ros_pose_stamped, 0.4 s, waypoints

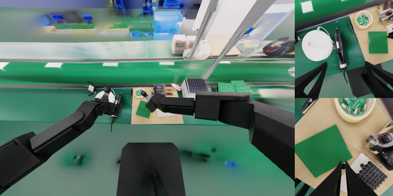R 498 -3 31, 25 11 -96, 73 -68 11, 9. L 454 239 126, 47 -13 -87, -27 -96 0, 99. Base. Camera 216 27 632, 50 0 -87, 0 -100 0
right_pose: {position: {x: 0.4981, y: -0.0034, z: 0.0310}, orientation: {x: -0.906, y: -0.400, z: -0.139, w: 0.002}}
right_gripper: {position: 0.0094}
left_pose: {position: {x: 0.4536, y: 0.2385, z: 0.1263}, orientation: {x: 0.958, y: -0.130, z: 0.252, w: 0.035}}
left_gripper: {position: 0.0990}
base: {forward: 0.0000, left: 0.0000, turn_left: 0.000}

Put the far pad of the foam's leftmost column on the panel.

right_pose: {position: {x: 0.4989, y: 0.0005, z: 0.0321}, orientation: {x: -0.907, y: -0.399, z: -0.138, w: 0.005}}
right_gripper: {position: 0.0087}
left_pose: {position: {x: 0.4537, y: 0.2385, z: 0.1263}, orientation: {x: 0.958, y: -0.130, z: 0.252, w: 0.036}}
left_gripper: {position: 0.1000}
